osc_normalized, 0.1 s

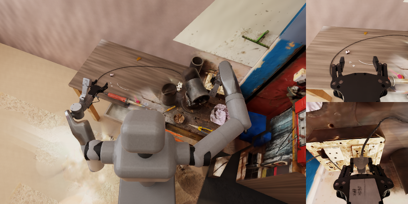R 568 -456 104, 28 -12 -95, 39 92 0, 35. L 465 325 198, 93 -28 -26, -28 -96 5, 70. Camera -172 -20 1197, 46 0 -89, 5 -100 2

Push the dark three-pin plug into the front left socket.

[0.000, -0.003, -0.010, 0.000, 0.000, 0.000, 1.00, 0.000, 0.000, 0.000, 0.000, 0.000, 0.000, -1.00]
